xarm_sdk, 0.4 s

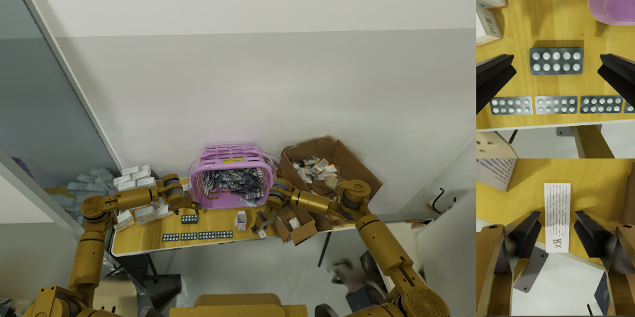R 477 -110 14, 16 8 -98, 47 -88 0, 41. L 544 254 73, 16 0 -99, 3 -100 0, 89. Camera -84 -6 1234, 65 0 -76, -1 -100 -1
right.set_servo_cartesian([476.8, -110.4, 13.9, 179.7, -10.6, 27.9])
right.set_gripper_position(381)
left.set_servo_cartesian([543.6, 253.6, 72.9, 179.7, -8.9, 2.0])
left.set_gripper_position(831)

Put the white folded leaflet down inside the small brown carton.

right.set_servo_cartesian([477.2, -111.1, 15.9, 179.9, -10.6, 27.9])
right.set_gripper_position(244)
left.set_servo_cartesian([543.5, 253.8, 72.6, 179.8, -8.9, 2.0])
left.set_gripper_position(850)
